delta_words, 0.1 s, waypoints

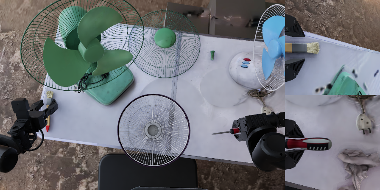R 392 926 58, 10 99 0, 14 -1 -99, 26. L -424 974 185, -3 79 62, 100 0 4, 49. Camera 993, 0 98 22, 100 0 0

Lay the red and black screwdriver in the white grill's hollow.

R left 42 up 36 ccw 3 close 26 L up 1 near 1 tipaway 0 open 1
